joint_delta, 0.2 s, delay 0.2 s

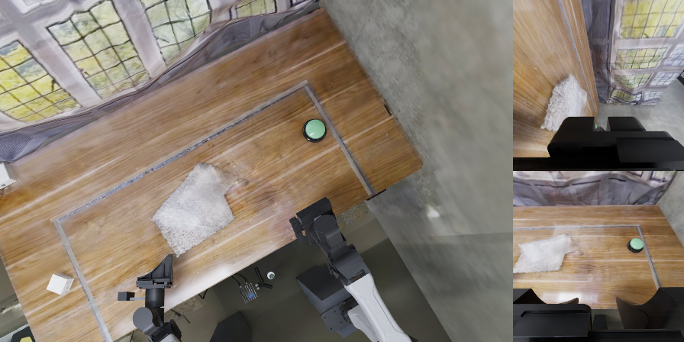R joints 0 74 71 -41 -1 1, 339 -248 209, 72 1 -70, 0 -100 -2, 74. L joints 7 101 40 51 34 -82, 443 176 145, 88 -44 -14, 11 -10 99, 0. Camera 359 -79 1389, 15 -9 -98, -49 -87 0

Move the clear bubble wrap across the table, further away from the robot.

L503517483496505492500
